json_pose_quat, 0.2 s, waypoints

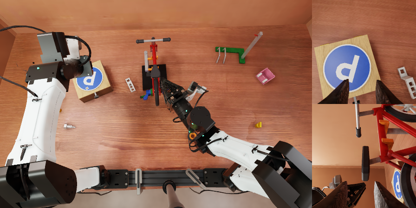R 324 2 219, 84 54 2, 2 2 -100, 30. L 406 298 221, 60 6 -80, 11 -99 1, 30. Camera 60 23 786, 32 2 -95, -1 -100 -2
{"right": {"position": [0.324, 0.002, 0.219], "rotation": [0.628, -0.613, 0.336, -0.341], "gripper": 0.030}, "left": {"position": [0.406, 0.298, 0.221], "rotation": [0.012, -0.947, -0.057, -0.316], "gripper": 0.030}}

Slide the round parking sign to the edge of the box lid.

{"right": {"position": [0.321, 0.000, 0.215], "rotation": [0.623, -0.619, 0.338, -0.340]}, "left": {"position": [0.467, 0.328, 0.176], "rotation": [0.015, -0.972, -0.047, -0.229]}}
